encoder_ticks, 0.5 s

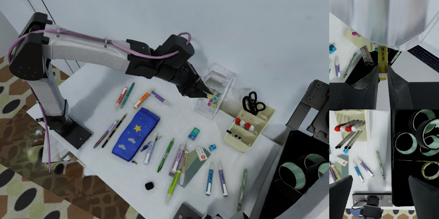R joints -10 86 111 -86 -5 -10, 281 -354 318, 49 -1 -87, 1 -100 1, 87. L joints -46 103 78 -14 1 -104, 335 -91 190, 54 -57 -62, 59 -27 76, 13. Camera -36 -187 717, 40 28 -87, 58 -82 0
1929,3027,3316,1064,1995,1935,87,1521,3217,2937,1891,2055,866,13

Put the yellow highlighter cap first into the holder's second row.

1929,3027,3316,1064,1995,1935,87,1532,3248,2935,1909,2080,894,0
